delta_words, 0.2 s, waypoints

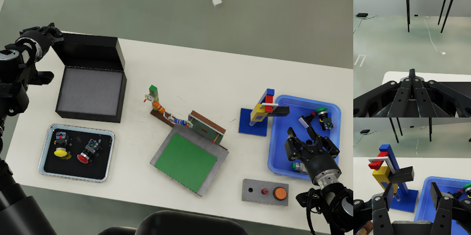R 350 929 262, -16 45 88, 98 18 9, 59. L -373 883 571, 7 59 80, 100 1 -9, 0. Camera 1154, 0 95 31, 100 0 0

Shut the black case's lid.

R right 0 tipaway 0 open 1 L near 40 tipaway 0
